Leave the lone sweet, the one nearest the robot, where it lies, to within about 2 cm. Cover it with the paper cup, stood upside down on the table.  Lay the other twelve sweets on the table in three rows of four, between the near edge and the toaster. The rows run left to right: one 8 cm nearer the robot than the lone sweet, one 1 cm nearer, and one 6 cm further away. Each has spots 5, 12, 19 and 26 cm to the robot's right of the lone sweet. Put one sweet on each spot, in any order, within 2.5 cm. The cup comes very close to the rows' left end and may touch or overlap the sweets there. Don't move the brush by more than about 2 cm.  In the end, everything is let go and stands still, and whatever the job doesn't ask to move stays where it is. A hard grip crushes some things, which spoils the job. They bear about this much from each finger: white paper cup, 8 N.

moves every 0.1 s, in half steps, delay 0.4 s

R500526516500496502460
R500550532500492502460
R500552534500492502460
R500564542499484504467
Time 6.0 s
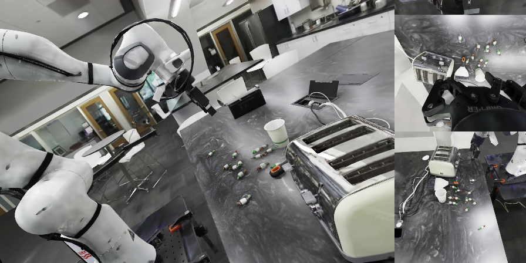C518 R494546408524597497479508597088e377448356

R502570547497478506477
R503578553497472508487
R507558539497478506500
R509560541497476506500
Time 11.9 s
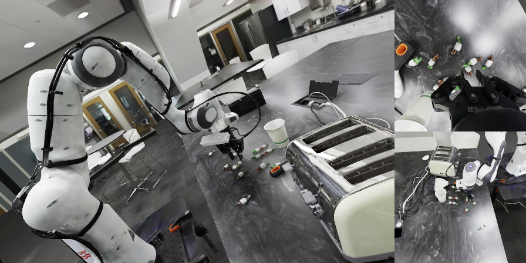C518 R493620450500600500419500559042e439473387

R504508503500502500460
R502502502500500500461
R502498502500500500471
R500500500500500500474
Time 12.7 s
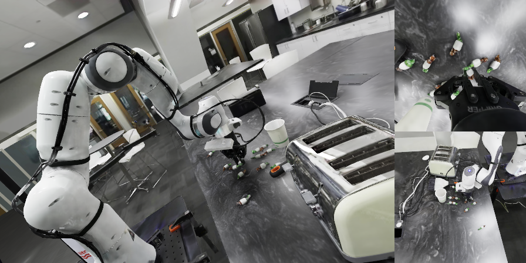C518 R494627450500600500420500560027e442477389

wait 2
R499468496500502500490
R497434492500504500490
R483410457500514500490
R466392419500524502490
R448410390497526506490
R436432375497526506490
R430454374497524508490
R438470405499518506490
R443478414501518504490
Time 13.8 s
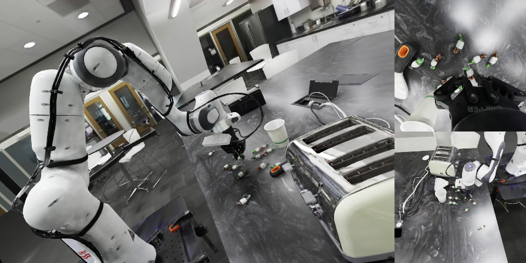C518 R495619448503600501424501565027e438472386

R447482414502520502490
R446484404502522502490
R456482420502518500490
R457480414502518500490
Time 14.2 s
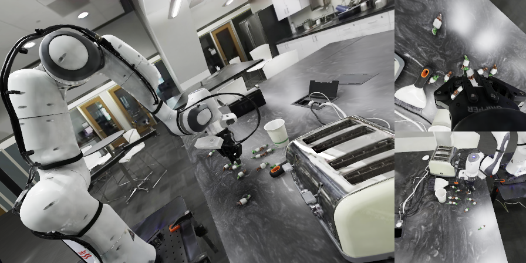C518 R490614432501600499431502573027e432464379

R455480409502520500490
R453480399502522500490
R458480418502518500490
R459480414502518500490
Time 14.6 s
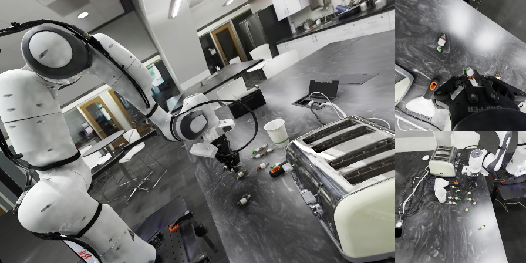C518 R485614422500600499438501578027e429460375

R457480412502518500490
R455482399500520498490
R461482416500514498490
R459482412500514498490
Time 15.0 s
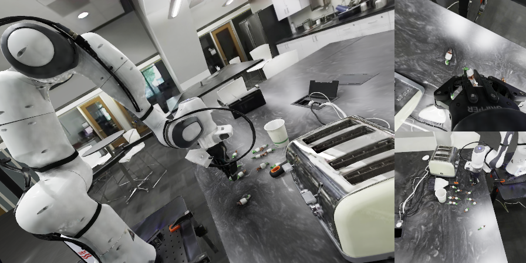C518 R481614411500600499446500584027e425457372

R457484412502516500490
R455486399502518500490
R463486416500512498490
R463496414500514498490
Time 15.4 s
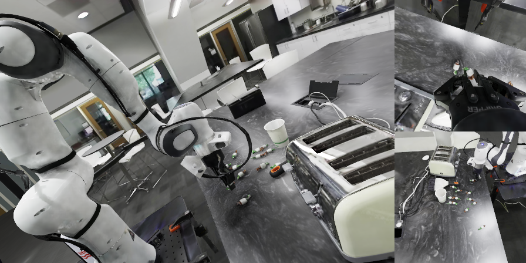C518 R477614400500600499454501589027e422455368

R461506414500516498490
R459514412500516498490
R467510429500512500490
R473520446500508500490
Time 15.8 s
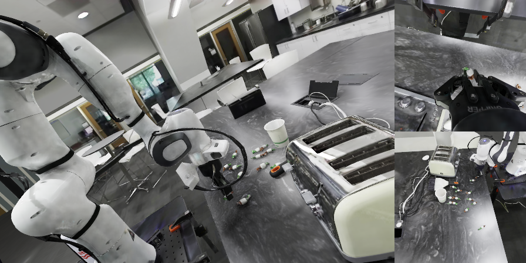C518 R473614389499600500463500593027e419453365

R479528463500504500490
R482536469500504500490
R481538473
R484534482
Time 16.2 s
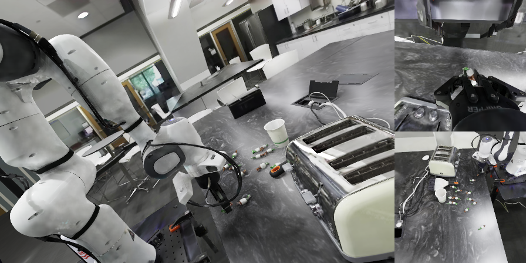C518 R469617378500600500472500596027e420454363

R485528490
R489524494
R492522497
R496522497
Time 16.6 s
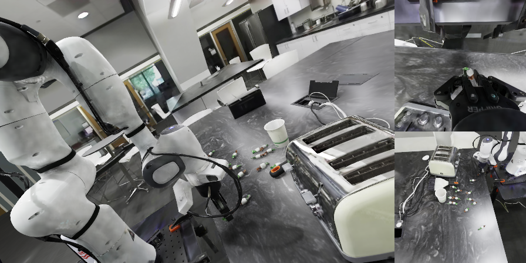C518 R468621374500600500473500596027e424456363

R496522497
R496518497
R496512497
R496508497
